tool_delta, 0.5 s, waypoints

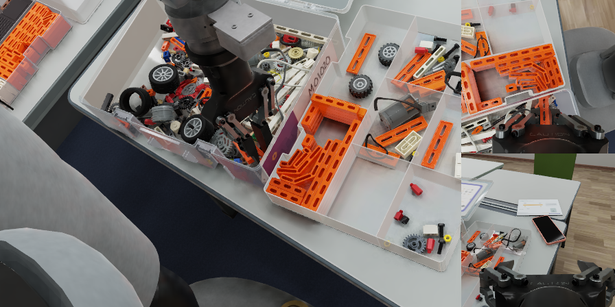R 106 533 210, 26 58 77, 95 -3 -30, 101. L -198 684 369, -2 96 -28, -72 -21 -66, 15. Camera 715, -29 84 46, 94 33 0

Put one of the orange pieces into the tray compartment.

L499499500500500500485
